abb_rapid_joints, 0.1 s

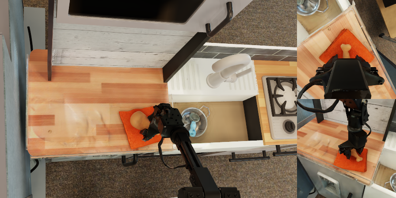R joints -2 15 30 1 44 116, 290 -9 173, 0 1 -100, -87 49 1, 37. Camera 141 256 1025, 25 -29 -93, -3 -96 29
MoveAbsJ [-2.2,14.9,30.3,1.4,44.4,116.3], vmax, fine, tool0;
g_MoveTo 37.1;

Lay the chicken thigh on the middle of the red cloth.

MoveAbsJ [-2.7,16.6,31.1,1.6,42.6,115.3], vmax, fine, tool0;
g_MoveTo 0.0;
